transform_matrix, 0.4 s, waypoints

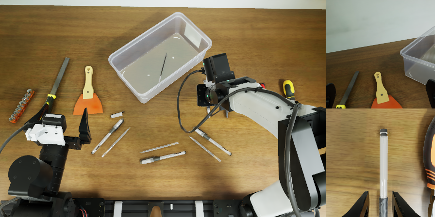R 356 -159 39, 38 2 -93, 5 -100 1, 25. L 241 237 192, 99 -5 -9, -6 -99 -11, 93. Camera 39 -1 747, 36 -1 -93, 1 -100 1
right matrix: 0.924 0.055 0.379 0.356 0.053 -0.998 0.016 -0.159 0.379 0.005 -0.925 0.039; gripper: 0.025
left matrix: 0.085 -0.065 0.994 0.241 -0.117 -0.992 -0.054 0.237 0.989 -0.111 -0.092 0.192; gripper: 0.093

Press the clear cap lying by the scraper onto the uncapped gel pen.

right matrix: 0.925 0.058 0.376 0.355 0.056 -0.998 0.016 -0.163 0.376 0.006 -0.927 0.014; gripper: 0.026
left matrix: 0.085 -0.065 0.994 0.241 -0.117 -0.992 -0.054 0.237 0.990 -0.112 -0.092 0.193
